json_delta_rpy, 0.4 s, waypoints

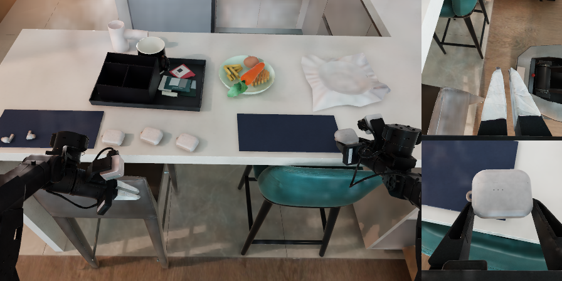R 563 -353 56, 83 22 -52, 26 -96 1, 59. L 358 201 68, 16 -81 -57, -98 -21 1, 8. Camera 5 15 751, 61 2 -79, 6 -100 2

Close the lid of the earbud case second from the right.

{"right": {"position": {"x": 21.7, "y": -39.8, "z": -18.2}, "rotation": {"roll": -0.4, "pitch": 3.2, "yaw": -6.8}, "grip": 0.19}, "left": {"rotation": {"roll": -0.1, "pitch": 0.0, "yaw": 0.0}}}
